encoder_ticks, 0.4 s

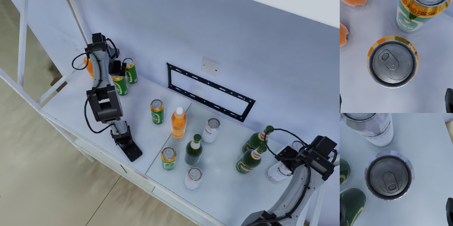R joints 7 109 110 -70 3 8, 433 -269 201, 35 -1 -94, -3 -100 0, 98. L joints 65 81 79 -70 6 18, 143 573 199, 23 24 -94, 72 -69 0, 98. Camera -83 -144 1029, 31 38 -87, 78 -63 0
2123,3290,3296,1248,2083,2137,98,2785,2965,2944,1253,2119,2250,98

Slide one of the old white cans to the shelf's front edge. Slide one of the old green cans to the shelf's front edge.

2128,3300,3314,1231,2080,2137,98,2798,2972,2959,1252,2122,2248,98
